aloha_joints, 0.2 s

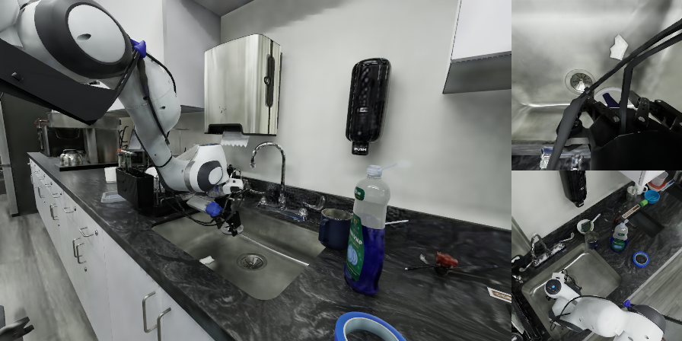R joints 10 52 1 -91 -8 157 20, 738 134 104, 25 -1 -97, 4 100 0, 81. Camera 204 -410 471, 78 61 -16, 62 -79 3
[0.169, 0.909, 0.018, -1.580, -0.142, 2.740, 0.341, 0.92]

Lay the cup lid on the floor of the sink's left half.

[0.210, 1.154, 0.003, -1.305, -0.148, 2.731, 0.359, 0.46]
